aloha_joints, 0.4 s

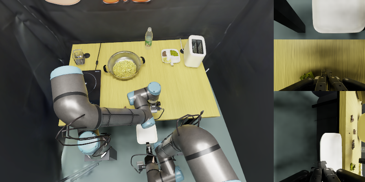R joints 196 -67 150 -153 -143 -157, 5 -36 -4, 82 3 -57, 57 3 82, 3. L joints 16 -82 128 -136 -90 -74, 249 -75 51, 0 0 -100, 0 100 0, 4. Camera -149 46 1096, 46 -2 -89, -6 -100 0
[0.281, -1.429, 2.228, -2.373, -1.572, -1.286, 0.05, 3.416, -1.175, 2.614, -2.677, -2.493, -2.735, 0.03]

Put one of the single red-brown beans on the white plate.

[0.212, -1.472, 2.284, -2.386, -1.571, -1.355, 0.00, 3.416, -1.175, 2.614, -2.677, -2.493, -2.735, 0.00]
